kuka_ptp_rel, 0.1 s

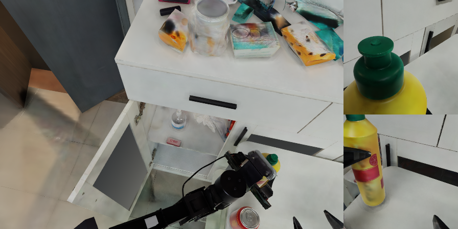R joints -43 45 34 -23 -59 -30, 264 -344 179, 89 33 -32, 34 -94 -2, 84. L joints -57 124 100 13 -7 0, 382 -233 176, 63 -74 -24, -76 -65 0, 61. Camera 153 -10 788, 50 9 -86, 17 -99 0

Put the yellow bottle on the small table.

L: PTP_REL {A1 0.00, A2 0.06, A3 -0.69, A4 0.64, A5 0.10, A6 -0.06}
L: GRIP(49.7)
